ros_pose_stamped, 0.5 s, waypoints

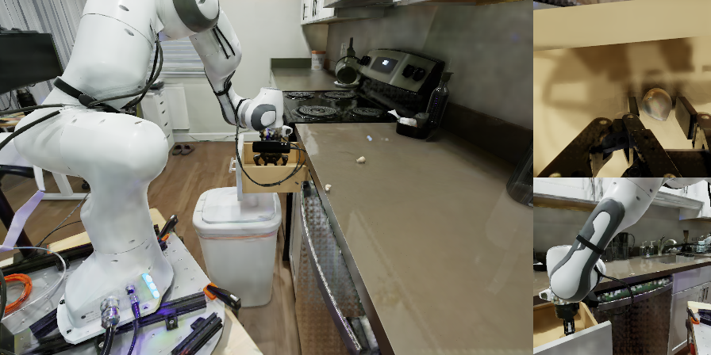R 566 216 -158, 0 -1 -100, -74 67 0, 40. Camera -27 -492 350, 55 68 -49, 78 -63 0
pose: {position: {x: 0.5657, y: 0.2163, z: -0.1582}, orientation: {x: 0.405, y: -0.914, z: 0.003, w: 0.001}}
gripper: {position: 0.0400}

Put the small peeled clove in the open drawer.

pose: {position: {x: 0.5614, y: 0.2039, z: 0.0314}, orientation: {x: 0.388, y: -0.922, z: 0.004, w: 0.004}}
